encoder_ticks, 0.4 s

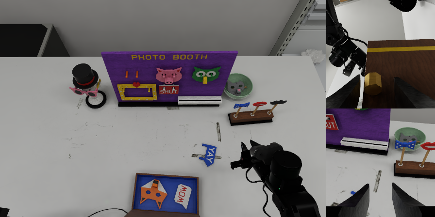R joints 10 46 52 -37 -3 -1, 269 -263 205, 85 16 -50, 18 -98 0, 27. L joints -96 46 4 48 -19 109, 33 13 153, 21 -98 6, 25 -1 -97, 38. Camera 5 0 908, 49 1 -87, 1 -100 -1
2159,2577,2637,1621,2019,2036,27,953,2577,2092,2599,1834,3291,38

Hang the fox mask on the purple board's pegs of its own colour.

2159,2577,2637,1621,2019,2036,28,951,2576,2095,2597,1833,3290,38
